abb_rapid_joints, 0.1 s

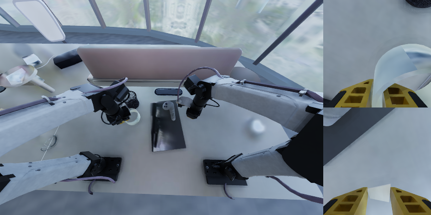R joints 28 101 69 -59 2 -34, 274 -169 70, -1 -3 -100, 88 -47 1, 26. L joints -24 84 55 -60 0 -55, 220 210 85, 2 0 -100, 51 -86 1, 7. Camera 57 1 560, 45 1 -89, 2 -100 0
T_ROB_R: MoveAbsJ [27.9,101.4,69.2,-59.0,1.6,-34.2], vmax, fine, tool0;
T_ROB_R: g_MoveTo 25.8;
T_ROB_L: MoveAbsJ [-24.3,84.2,54.6,-59.6,0.3,-54.8], vmax, fine, tool0;
T_ROB_L: g_MoveTo 7.5;

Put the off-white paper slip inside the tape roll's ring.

T_ROB_R: MoveAbsJ [34.0,104.0,74.6,-61.4,1.3,-21.7], vmax, fine, tool0;
T_ROB_R: g_MoveTo 21.8;
T_ROB_L: MoveAbsJ [-24.4,84.3,54.6,-59.6,0.0,-54.9], vmax, fine, tool0;
T_ROB_L: g_MoveTo 3.1;
